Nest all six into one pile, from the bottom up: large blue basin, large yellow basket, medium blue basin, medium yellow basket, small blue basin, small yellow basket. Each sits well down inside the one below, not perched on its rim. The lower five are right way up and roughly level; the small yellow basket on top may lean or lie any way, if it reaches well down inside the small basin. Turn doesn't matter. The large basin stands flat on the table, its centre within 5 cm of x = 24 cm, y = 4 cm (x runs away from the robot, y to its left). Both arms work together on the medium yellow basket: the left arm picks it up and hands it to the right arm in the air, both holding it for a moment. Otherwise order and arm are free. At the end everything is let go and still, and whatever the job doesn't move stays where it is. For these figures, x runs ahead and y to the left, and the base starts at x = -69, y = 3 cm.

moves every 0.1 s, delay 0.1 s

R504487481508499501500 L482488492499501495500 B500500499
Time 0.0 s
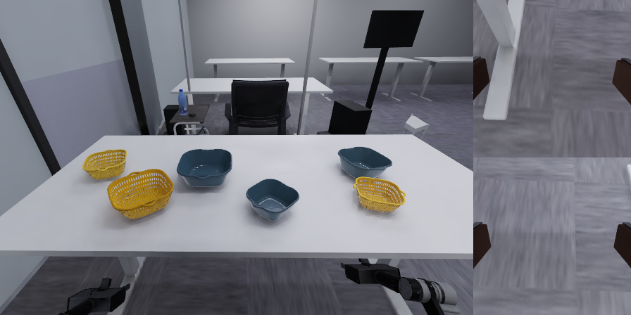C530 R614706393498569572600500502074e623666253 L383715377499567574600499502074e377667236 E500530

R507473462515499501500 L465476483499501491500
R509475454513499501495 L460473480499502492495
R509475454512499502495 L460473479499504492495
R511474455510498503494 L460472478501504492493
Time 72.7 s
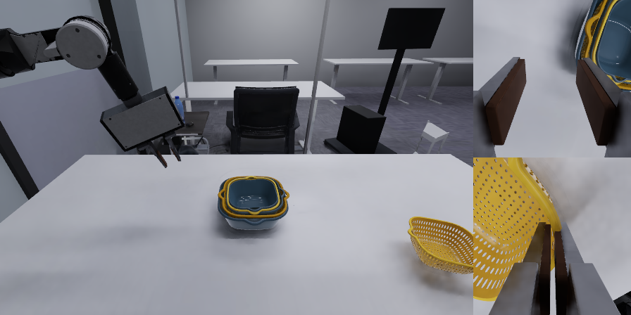C530 R633610327473594519544529415002e706546249 L459573372525594522591470527030e367517319 E500530

R484471507
R481472509
R477472510
R474473511
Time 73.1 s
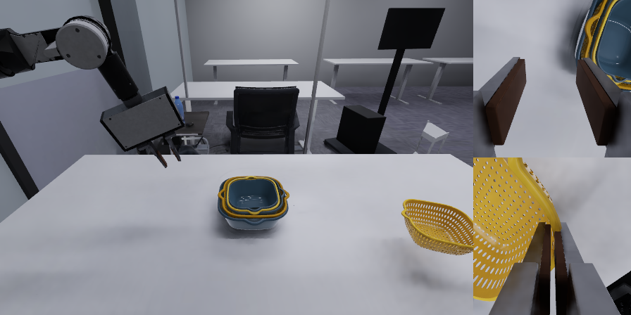C530 R626600330473594519544530415002e703539254 L459573372525594522591470527030e367517318 E500530

R485485506
R497497501
hold
hold
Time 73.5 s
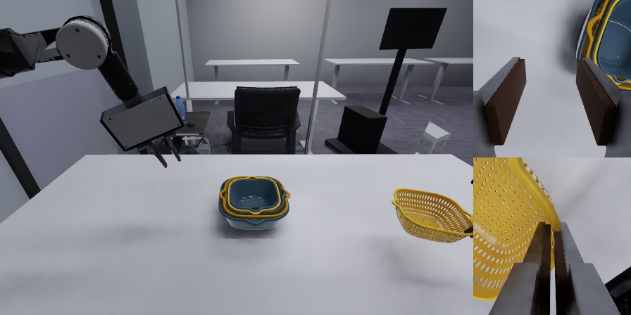C530 R621594332473594519544530415002e700534260 L459573372525594522591470527030e367517319 E500530

hold
R498498504e498498504
R493495514500499499499e492491515
R485491526500498498499e483483529
R475488537501496497499e474479541
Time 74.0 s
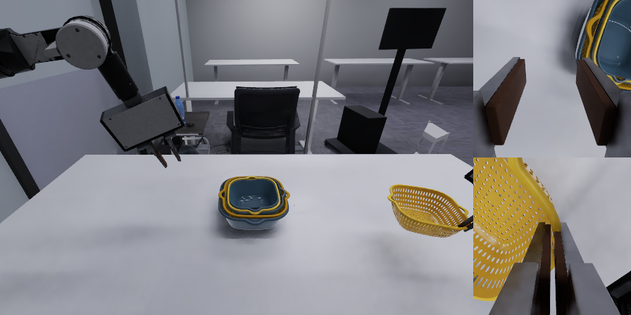C530 R619593336474595519544529415002e697532265 L459573372525594522591470527030e367517319 E500530

R464488545501495497499e464477551
R451489549501495497499e454478558
R436491551501493497499e442480564
R425496547500492498499e435487563
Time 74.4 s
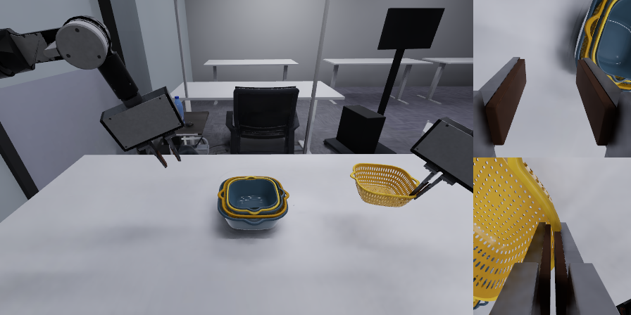C530 R598587360477595519553529420002e677522290 L459573372525594522591470527030e367517319 E500530

R415501542500492500499e428494560
R409506534499492501499e425501553
R406510522498491501499e423507547
R409513513498492502499e427511537
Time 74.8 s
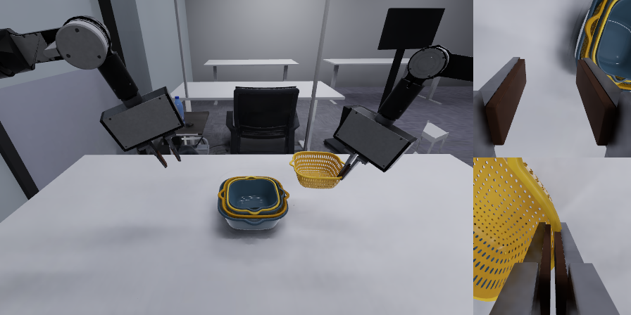C530 R564588374474595516561528426002e650520311 L459573372525594522591470527030e367517318 E500530

R417514506498493502499e434513527
R430513500498494502499e445513519
R446511496499495502499e459511512
R469507497499497502499e477507506
